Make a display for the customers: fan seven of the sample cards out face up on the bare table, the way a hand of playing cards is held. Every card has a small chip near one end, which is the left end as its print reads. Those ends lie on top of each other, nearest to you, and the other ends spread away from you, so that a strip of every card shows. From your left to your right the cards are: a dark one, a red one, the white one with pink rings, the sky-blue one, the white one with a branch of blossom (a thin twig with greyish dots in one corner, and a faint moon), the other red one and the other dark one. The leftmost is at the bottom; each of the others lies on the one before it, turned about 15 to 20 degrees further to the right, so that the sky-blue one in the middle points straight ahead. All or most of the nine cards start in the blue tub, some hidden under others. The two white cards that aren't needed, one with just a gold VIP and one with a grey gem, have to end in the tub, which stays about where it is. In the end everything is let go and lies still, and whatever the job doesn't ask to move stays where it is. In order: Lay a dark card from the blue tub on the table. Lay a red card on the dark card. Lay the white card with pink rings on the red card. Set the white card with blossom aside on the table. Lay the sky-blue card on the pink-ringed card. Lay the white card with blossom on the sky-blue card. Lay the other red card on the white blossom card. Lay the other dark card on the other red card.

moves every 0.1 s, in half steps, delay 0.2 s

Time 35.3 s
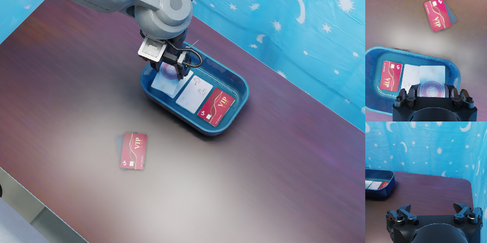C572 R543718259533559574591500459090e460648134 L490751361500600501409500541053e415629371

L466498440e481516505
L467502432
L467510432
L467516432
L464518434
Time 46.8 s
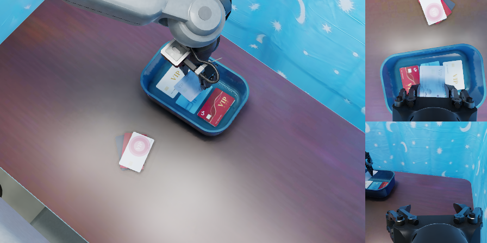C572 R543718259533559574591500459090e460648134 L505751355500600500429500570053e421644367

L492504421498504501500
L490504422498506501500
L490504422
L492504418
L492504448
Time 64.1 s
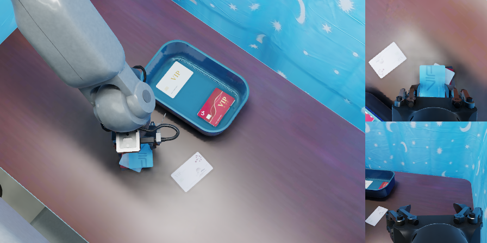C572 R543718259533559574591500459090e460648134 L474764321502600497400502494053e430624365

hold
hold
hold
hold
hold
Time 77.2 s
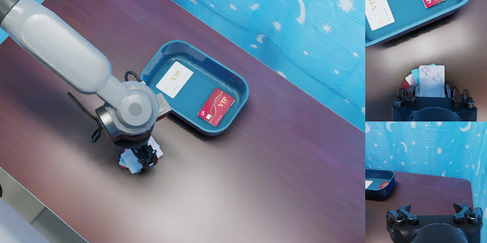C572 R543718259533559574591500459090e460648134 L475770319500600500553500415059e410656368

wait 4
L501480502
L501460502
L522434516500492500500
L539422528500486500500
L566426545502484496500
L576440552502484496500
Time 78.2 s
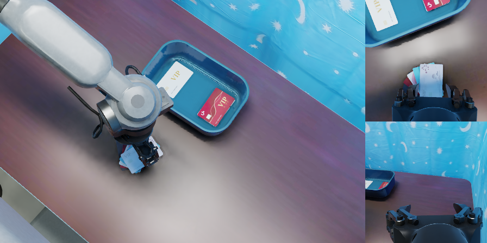C572 R543718259533559574591500459090e460648134 L476762320498600499556500417059e411652368

L574460554502486499500
L569474553502488499500
L560484547502488499500
L560490547502488499500
L561494546502488499500
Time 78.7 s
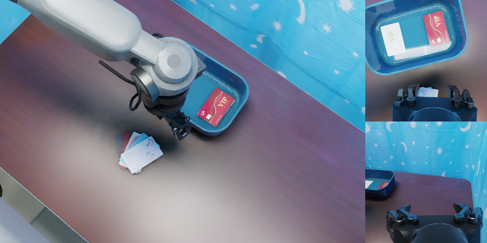C572 R543718259533559574591500459090e460648134 L492752330500600499565499424059e417647368

L561494546502488499500
L563496545500486500500
L563498545500486500500e537522479
L553498542502488499500e528528481
L540510532500488500500
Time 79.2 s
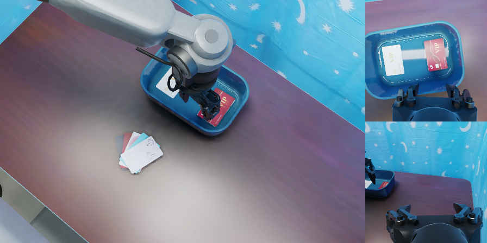C572 R543718259533559574591500459090e460648134 L507751340500600499572500431059e426647365

L534514524500488500500
L529514521500490500500
L523510517500492500500e513526485
L513504510e504526489
L504510502498496501500
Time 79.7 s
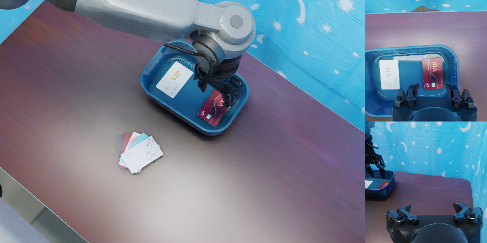C572 R543718259533559574591500459090e460648134 L517753347500600500578500437059e432652360

L501512502500494500500
L501512502
L501512502500496500500
L501512502500496500500e497522492
L501512502500494500500e495524494
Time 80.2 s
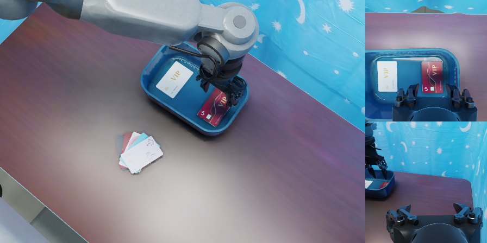C572 R543718259533559574591500459090e460648134 L518756348500600500580500440059e433656358

L502512499497494500500
L501504502
hold
hold
hold
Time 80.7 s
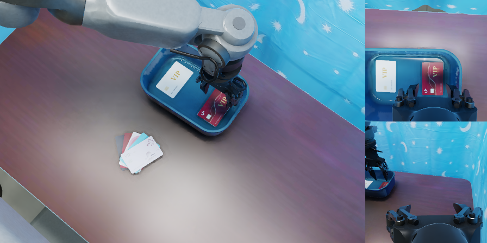C572 R543718259533559574591500459090e460648134 L518759348500600500582500443059e432659357

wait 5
L501518502
L501534502
L497538500
L497532500
L500524503
L500522503
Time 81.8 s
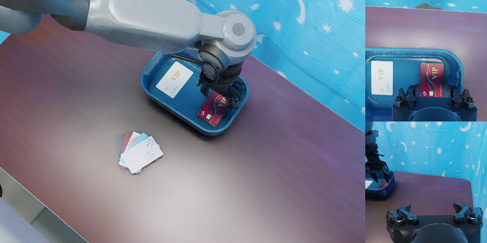C572 R543718259533559574591500459090e460648134 L518763348500600499582500443059e433661356

L498518501
L500516500e500518490
L500514500e500518490
L500514497
L500510500
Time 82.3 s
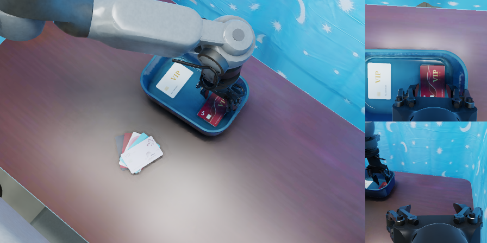C572 R543718259533559574591500459090e460648134 L518768349500600500582500443059e434664354

L502506499
L500506500
L500506500
L500504500
hold
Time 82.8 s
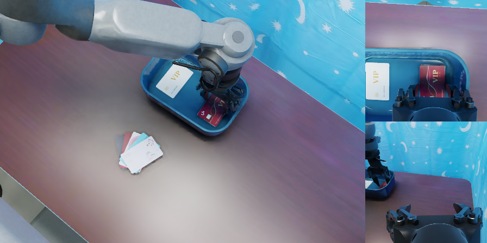C572 R543718259533559574591500459090e460648134 L518770349500600499582500443059e434666353

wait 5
L500500500500500500495
L500500500500500500495
L500500500500500500494
L500500500500500500494
L500500500500500500494
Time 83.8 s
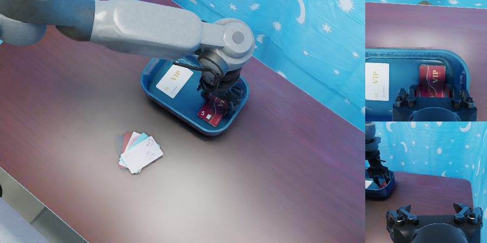C572 R543718259533559574591500459090e460648134 L518770349500600499582500443055e434666353

L500500500500500500494
L500500500500500500495
L500500500500500500495
L500480500500500500507
L500460500
L504432502502504499500
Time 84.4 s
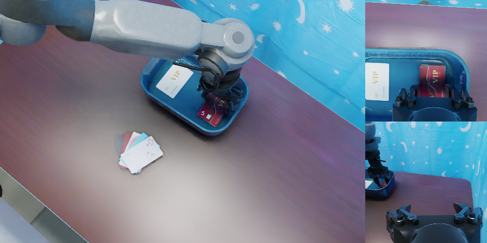C572 R543718259533559574591500459090e460648134 L518770348500600499582500443053e434665353

L505414504502510499500
L506416501500524497500
L504428502500534497500
L502460503500520500500
L502484503e505478506
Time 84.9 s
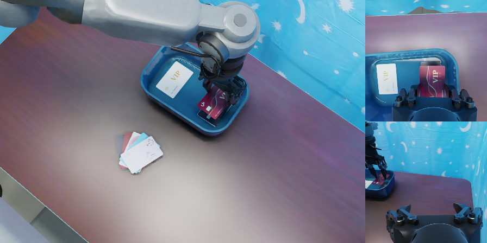C572 R543718259533559574591500459090e460648134 L518754348500600500574500433053e432659357

Le502486503
L501494504
L501496502
L501496502
L501496502
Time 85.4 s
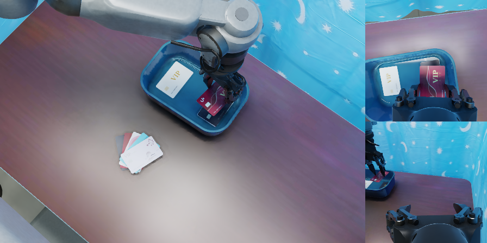C572 R543718259533559574591500459090e460648134 L518751348499600499571500429053e432655359

hold
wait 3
L483500488500510500500
L466500476500520500500
L451502462500520500500
L444500454500518500500e465470527
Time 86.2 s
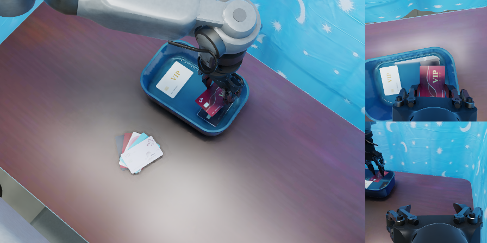C572 R543718259533559574591500459090e460648134 L516750347500600500568500426053e431654360

L446500456500516500500e471464525
L445500459500516500500
L441502457500516500500
L440502453500516500500e472474516
L441506450500516500500e479470516
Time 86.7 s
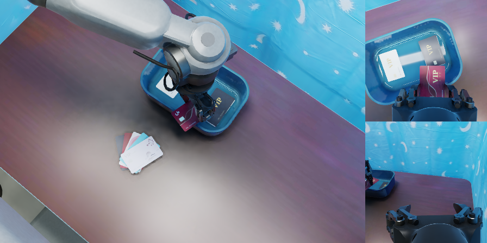C572 R543718259533559574591500459090e460648134 L503750338500600500556500417053e422650365

L440510455500516500500
L439514457498516501500
L442524454498516501500e485490507
L443534453498518501500e494490505
L448532462500516500500
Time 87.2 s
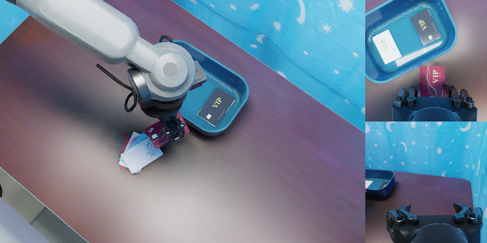C572 R543718259533559574591500459090e460648134 L488753327500600500545500411053e416647368

L458534469500514500500
L462538471498516501500e507498499
L468536475498514501500e516488498
L483518488500508500500
L491518492500506500500
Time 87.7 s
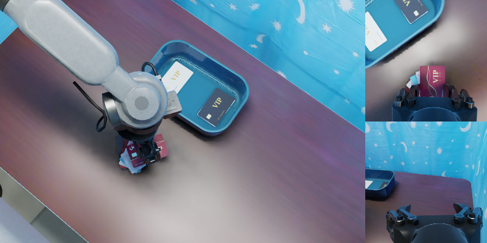C572 R543718259533559574591500459090e460648134 L478761319500600500533500406053e415646369

L496522495500508500500e522488496
L492526493498508501507e528482494
L495518504
L500500500
L500500500
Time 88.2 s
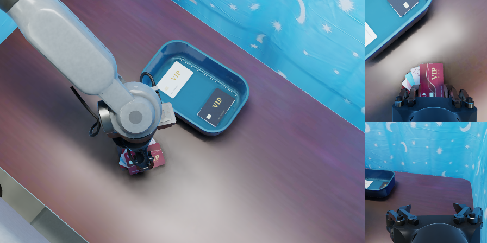C572 R543718259533559574591500459090e460648134 L475766317500600499527499404049e419643368

hold
hold
hold
hold
L501506502500496500514
L503508500500492500511
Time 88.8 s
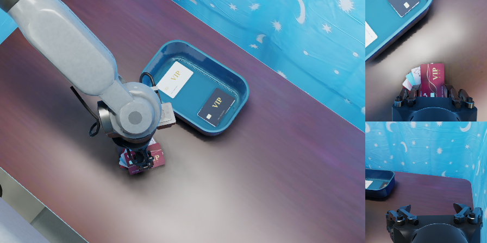C572 R543718259533559574591500459090e460648134 L475766317500600500526500404048e420643368

L502512499498494501507
L502512499e519490495
L503512498e524486494
L501510502
L501510502
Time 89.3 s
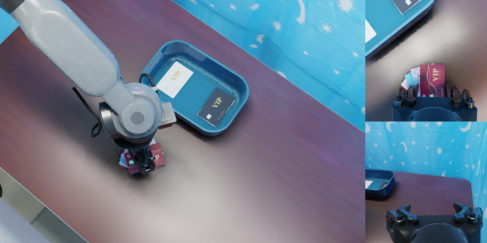C572 R543718259533559574591500459090e460648134 L476769317500600499530499405059e421643367

L503508500
L500506497
L500504497e510494497
L500502497e510492497
hold
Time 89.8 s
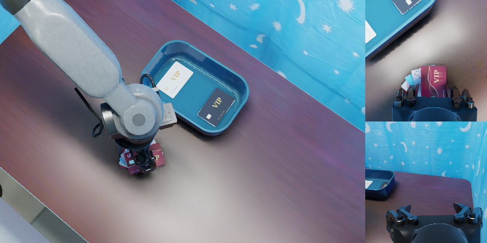C572 R543718259533559574591500459090e460648134 L476770317500600499530499405059e423643367

hold
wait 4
L500500500500500500495
L500500500500500500495
L500500500500500500494
L500500500500500500494
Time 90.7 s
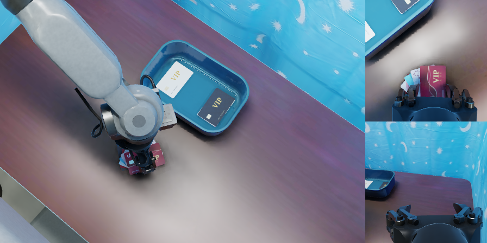C572 R543718259533559574591500459090e460648134 L476770317500600499530499405056e424642367

L500500500500500500494
L500500500500500500494
L500500500500500500495
L500500500500500500507
L500496500
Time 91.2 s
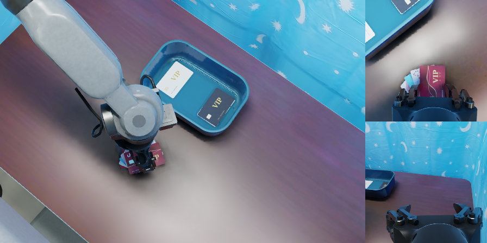C572 R543718259533559574591500459090e460648134 L476770317500600499530499405053e424642367

L500492500
L496494498500504500500
L490498497500510500500
L493502498500508500500e510486497
L494504499e512488496
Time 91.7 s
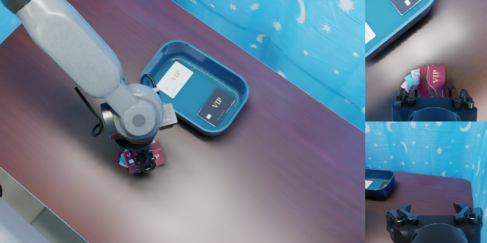C572 R543718259533559574591500459090e460648134 L476770317500600499528499404053e424641367

L497502500500500500514
L497502500500500500506
hold
hold
hold
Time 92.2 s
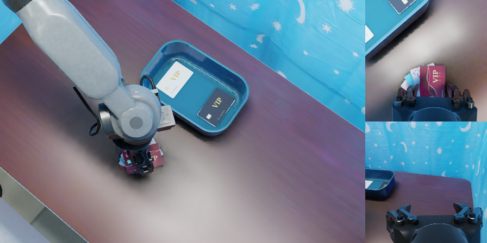C572 R543718259533559574591500459090e460648134 L475770317500600499526499403061e425639366

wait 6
L501480502
L501460502
L525438519502488499500
L543426530502476499500
L557438541502476499500
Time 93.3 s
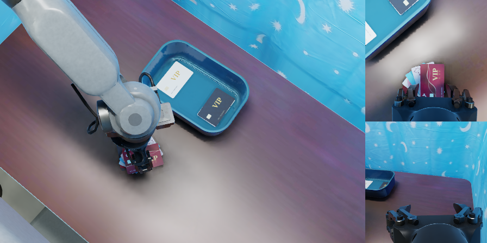C572 R543718259533559574591500459090e460648134 L475767317500600499526499403059e424637367

L561456546502478499500
L557466544502480499500
L559474543503482498500
L562480548502482499500
L560484545502482499500e508524497
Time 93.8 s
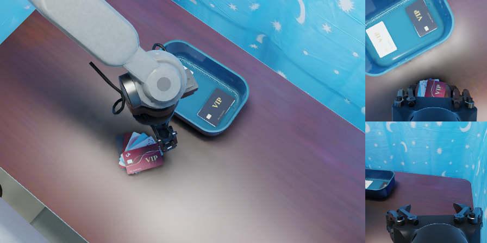C572 R543718259533559574591500459090e460648134 L487753325500600499546499411059e425630367

L564490549503480498500e505538496
L562498541500480500500
L559500543500480500500
L563498545500480500500e517542487
L558502546500478500500e515554486
